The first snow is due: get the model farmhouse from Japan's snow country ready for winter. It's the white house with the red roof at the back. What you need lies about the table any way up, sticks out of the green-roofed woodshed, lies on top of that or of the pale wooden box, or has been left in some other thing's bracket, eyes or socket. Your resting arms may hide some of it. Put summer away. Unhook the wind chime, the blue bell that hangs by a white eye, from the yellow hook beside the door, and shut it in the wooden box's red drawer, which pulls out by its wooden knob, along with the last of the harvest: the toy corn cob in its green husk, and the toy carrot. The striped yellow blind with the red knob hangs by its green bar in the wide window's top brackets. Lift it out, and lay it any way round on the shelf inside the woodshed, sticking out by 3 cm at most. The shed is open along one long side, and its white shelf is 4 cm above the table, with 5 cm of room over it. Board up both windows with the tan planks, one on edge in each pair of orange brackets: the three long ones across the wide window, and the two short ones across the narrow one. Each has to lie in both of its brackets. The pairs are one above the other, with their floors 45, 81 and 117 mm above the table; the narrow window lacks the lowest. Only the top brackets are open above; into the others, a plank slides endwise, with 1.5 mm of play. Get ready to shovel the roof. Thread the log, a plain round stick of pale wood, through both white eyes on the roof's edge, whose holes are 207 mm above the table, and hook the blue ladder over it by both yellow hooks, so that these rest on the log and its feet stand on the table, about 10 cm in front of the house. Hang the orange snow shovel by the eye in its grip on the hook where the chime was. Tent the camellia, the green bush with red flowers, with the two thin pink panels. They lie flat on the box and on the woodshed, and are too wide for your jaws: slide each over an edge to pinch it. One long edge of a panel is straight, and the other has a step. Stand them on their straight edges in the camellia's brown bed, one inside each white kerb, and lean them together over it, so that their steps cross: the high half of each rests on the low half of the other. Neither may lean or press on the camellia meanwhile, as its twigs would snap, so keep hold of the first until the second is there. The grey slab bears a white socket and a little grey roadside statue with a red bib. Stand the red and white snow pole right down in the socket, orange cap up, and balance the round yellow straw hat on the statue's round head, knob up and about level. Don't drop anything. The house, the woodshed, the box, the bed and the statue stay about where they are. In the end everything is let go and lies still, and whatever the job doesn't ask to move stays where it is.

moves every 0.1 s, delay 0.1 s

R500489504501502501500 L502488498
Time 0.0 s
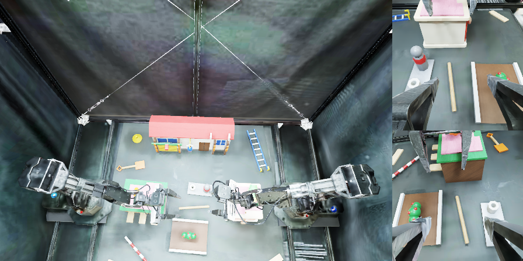C564 R523771301423564507485492401065 L494777299592539493494496400064

R501477508502503502500 L505476496499502500500
R503456512502505504500 L507451494499503498500
R504439514501506506500 L509434493499504496500
R511432514500506505500 L502425495499504496500
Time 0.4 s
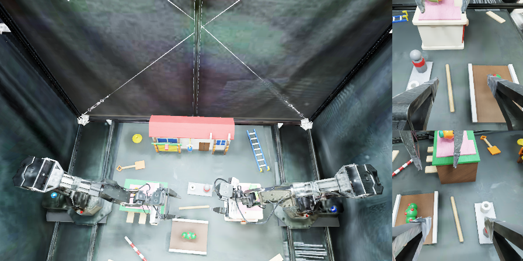C564 R525762304424563512481495402065 L495767297590541490491495401064

R518431513500505505500 L496423497499503496500
R529436511499504501500 L485426502500502499500
R537442510499503498500 L475430505503502502500
R547452508499501493500 L461442510507502509500
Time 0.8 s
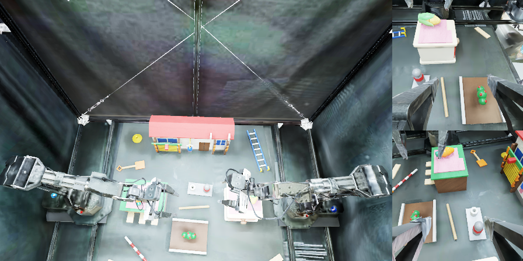C564 R535743308424564515478496403065 L490745296589543485487492401064

R554460506500500489500 L451452513506501514500
R559471502500497486500 L443468516505499519500
R562479498500495483500 L438479517504498522500
R562484495499493483500 L436486518504497522500
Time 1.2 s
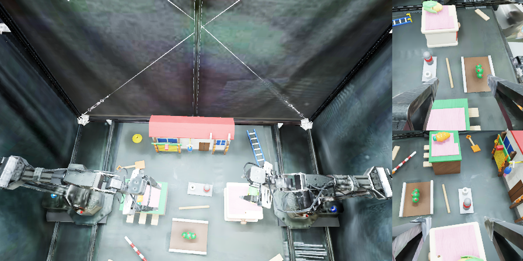C564 R555733308436576512482501402065 L471735300577563487487496401064

R563486492499491483500 L435488518504496521500
R555488491498491486500 L435489517504496519500
R548489491498491489500 L434489515503496519500
R534491493499494492500 L442489513502495516500
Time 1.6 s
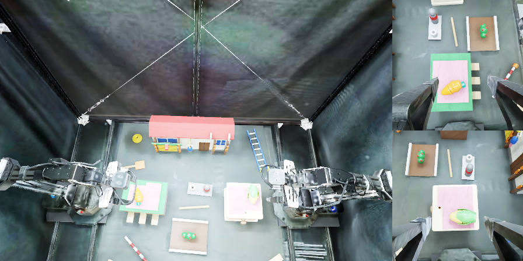C564 R575731305451587505495503400065 L448734306558581493492497400064

R524492494499496495500 L449490511502495514500
R511494497499497497500 L462491508502496509500
R504495498 L473493506501498507500
R499496500 L487494503501499503500
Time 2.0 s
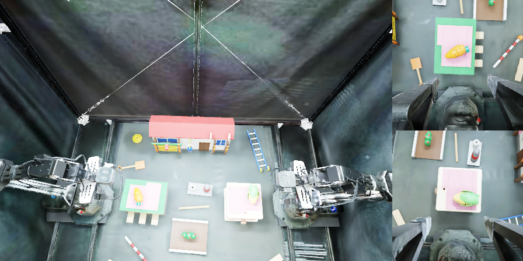C564 R582730304456590502500502400065 L433732309546589498497499400064

R498496500 L496495501
R498496500 L500495500
R498496500 L501495500
R498497500 L502495500
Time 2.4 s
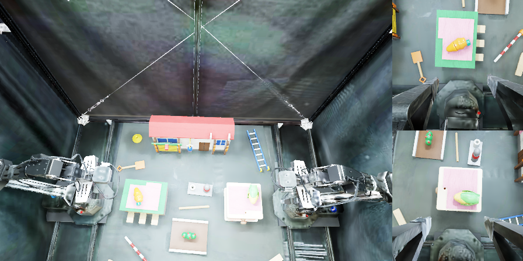C564 R582729304455589502500502400065 L432732309545589498498499400064

R498499500 L502495500
L501497500
L501498500
hold
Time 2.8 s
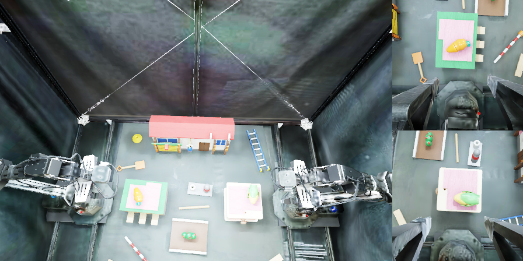C564 R582729304455589502500502400065 L432731309546589498498499400064

hold
hold
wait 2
R494505499503496498500
R488509498505491495500
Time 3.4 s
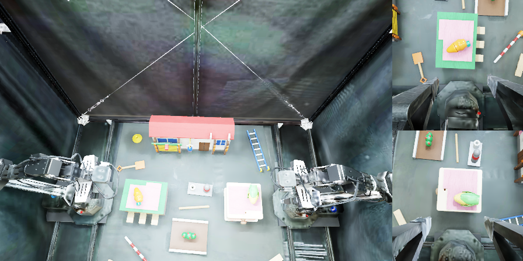C564 R581729304456590502500503400065 L432731309546589498498499400064

R480517494509483490500
R475523492511478487500
R473527487513474485500
R473529486513474485500
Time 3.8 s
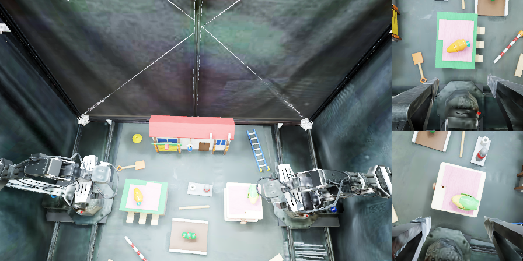C564 R573736302469595505524513404065 L432731309546589498498499400064

R476530484514473486500
R478532482513472486500
R481536481513472486500
R483540480513472486500
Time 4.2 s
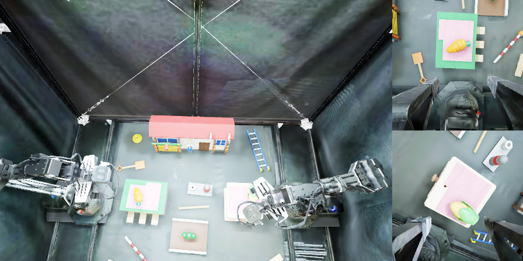C564 R563748295484598512557519420065 L432731309546589498498499400064

R487545480513472486500
R491549481513471486500
R496551482513471486483
R500552483513471486483
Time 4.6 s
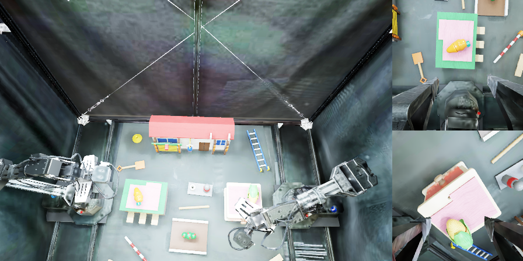C564 R558764288494597523583518448058 L432731309546589498498499400064

R505552484513471486485
R508551485513471486493
R510543489511475488500
R511536493509478489500
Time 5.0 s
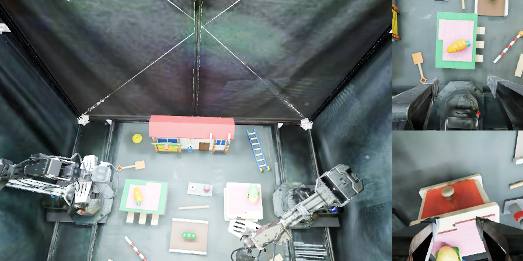C564 R558782282499593536598509480043 L432731309546589498498499400064

R510524497507484492500
R509517499505488494500
R507508501503493497500
R506502502501496498500
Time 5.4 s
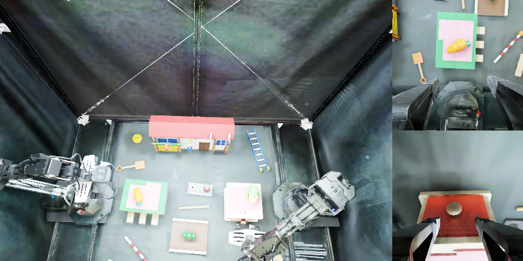C564 R559789280500591541600502495043 L432731309546589498498499400064

R505499504
R506499504
R506499504
R506499504
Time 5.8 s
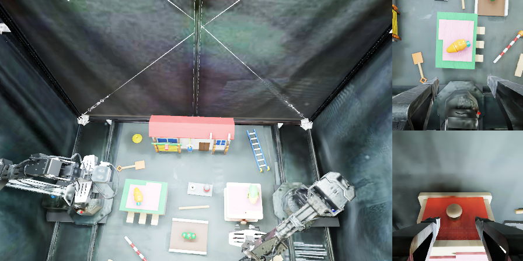C564 R560790280500591542600502496043 L432731309546589498498499400064

R504498503
R502497501
R502497500
R501498500
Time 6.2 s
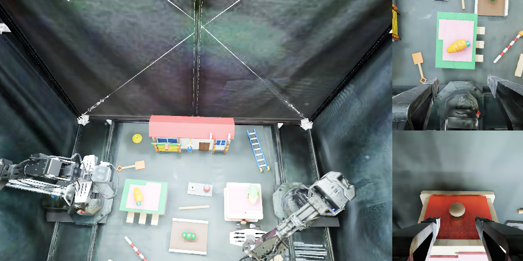C564 R561789280500591542600501497043 L432731309546589498498499400064

hold
hold
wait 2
R500507504
R500515508501501500500
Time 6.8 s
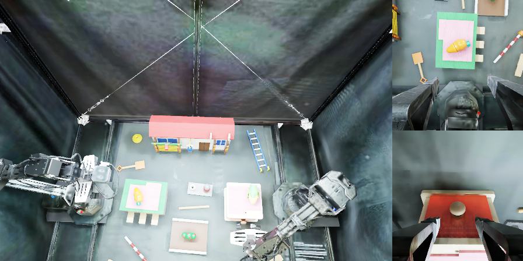C564 R561790281500591542600501497043 L432731309546589498498499400064

R499520511
R500522512
R500519511
R500515509
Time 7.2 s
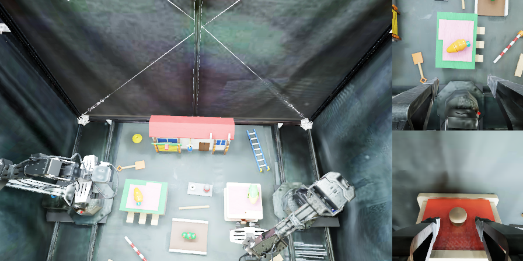C564 R561795283499591542600502498043 L432731309546589498498499400064

R500510506501502500492
R499506505501502500492
R500504504501502499484
R500504503501502499484
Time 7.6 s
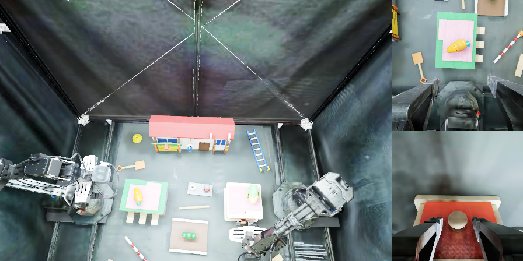C564 R561797284499591542600502498030 L432731309546589498498499400064

R500504503501502499484
R500504503500502499486
R500503503500502500487
R500503503501502499492
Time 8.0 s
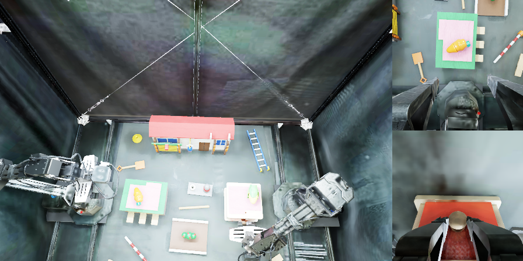C564 R561797284499591542600502498021 L432731309546589498498499400064

R500503503501502499492
R499503503500502500492
R500503503
R500503503
R500503503
R500503503
R500503503
R500503503
R500503503
R500503503
R500503503
R500503503
R500503503
R500503503
R499503495
R499503487
R499502479
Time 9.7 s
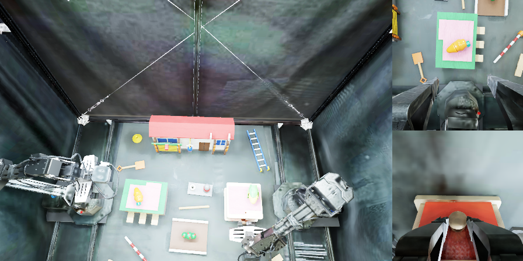C564 R561797284500590543600501497021 L432731309546589498498499400064

R499502472
R498501470
R498501470
R498500471
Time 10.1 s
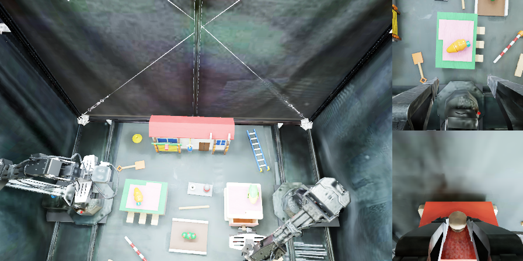C564 R561797275500590543600501497021 L432731309546589498498499400064

R499500471
R499500471
R498500470
R498499472
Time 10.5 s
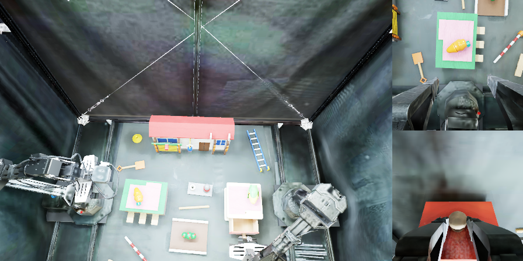C564 R560797267501590543600501496021 L432731309546589498498499400064

R498498474
R499498478
R499499482
R499499487
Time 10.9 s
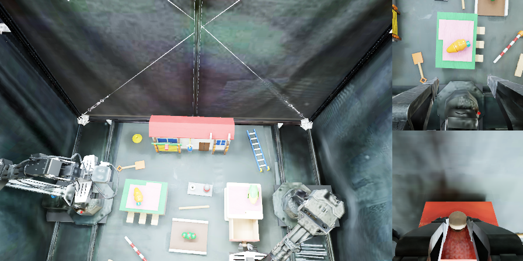C564 R560797261501590543600501496021 L432731309546589498498499400064

R499499491
R500499493
R499498494
R499498495
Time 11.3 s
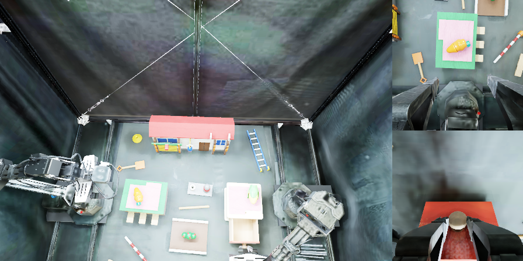C564 R560797259501590543600501496021 L432731309546589498498499400064

R500499497
R500499498
R500499499
R500499499
R499499499
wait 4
R499499500500500500522
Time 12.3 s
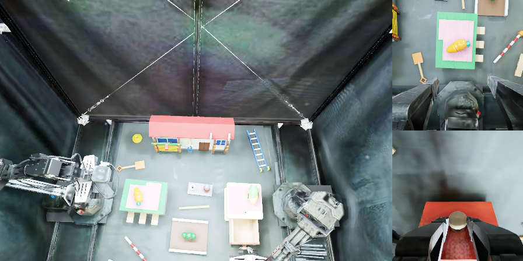C564 R560797259501590543600501496021 L432731309546589498498499400064

R500499500500500500522
R500500501501500500515
hold
hold
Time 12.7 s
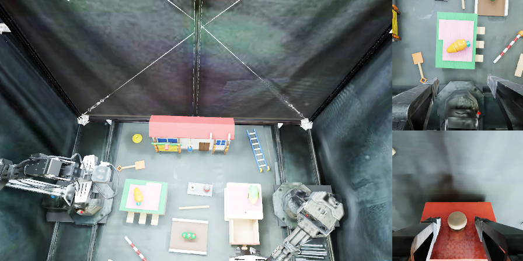C564 R560797258500591542600502496042 L432731309546589498498499400064

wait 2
R500490496
R500480491
R499463490499500499523
R499450492498500499523
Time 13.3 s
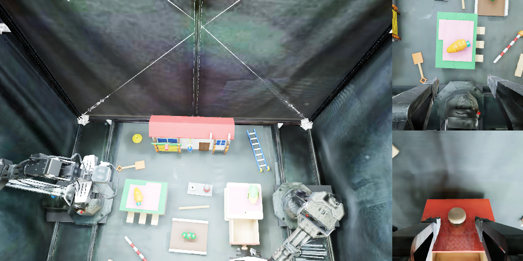C564 R560791256501590544600501495052 L432731309546589498498499400064

R494453518494502497513
R490462542490503495500
R489473563487506495500
R495480572487508495500
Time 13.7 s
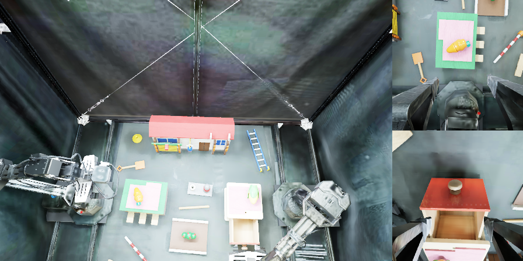C564 R557777266506594534600496494064 L432731309546589498498499400064

R505485571486507497500
R511487569485506498500
R519490567484505501500
R525493566485506503500
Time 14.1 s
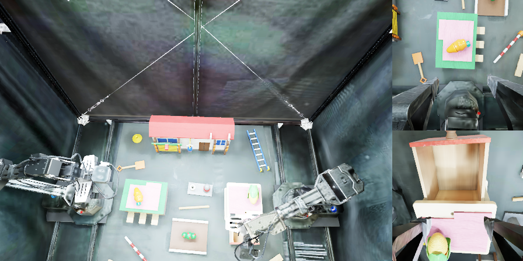C564 R559771291509598516599493489064 L432731309546589498498499400064

R528496555487506506500
R529498546489505507500
R525502531492503505500
R519504522494503504500
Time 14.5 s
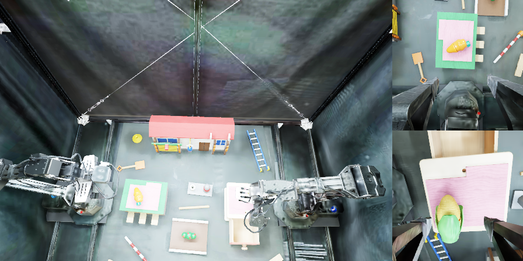C564 R567767308500600503599501485064 L432731309546589498498499400064

R512506510496502501500
R506506503
R503506500
R503506499
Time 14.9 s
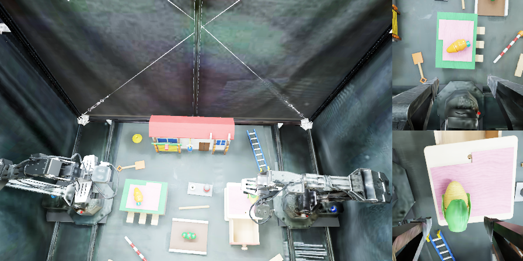C564 R569767311497600500599503483064 L432731309546589498498499400064

R503506500
R503506499
R502505500
R501504501
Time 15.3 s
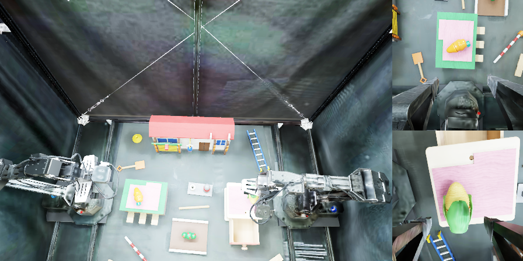C564 R570768310498600499599502484064 L432731309546589498498499400064

R500502501
hold
hold
hold
